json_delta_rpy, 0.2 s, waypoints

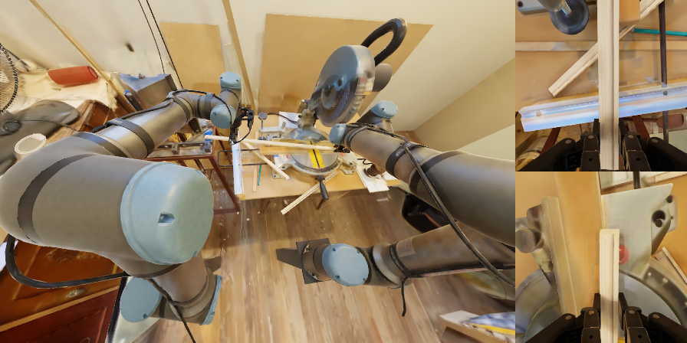R 524 -534 117, 15 -2 -99, -98 12 -15, 22. L 599 31 148, 0 1 -100, -99 13 0, 23. Camera 79 6 753, 46 -10 -88, -11 -99 6

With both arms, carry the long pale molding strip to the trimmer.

{"right": {"position": {"x": -2.3, "y": 0.3, "z": 12.3}, "rotation": {"roll": 0.0, "pitch": -0.2, "yaw": 0.0}, "grip": 0.00}, "left": {"position": {"x": -2.5, "y": -0.4, "z": 12.2}, "rotation": {"roll": -0.4, "pitch": 0.2, "yaw": 0.1}, "grip": 0.00}}
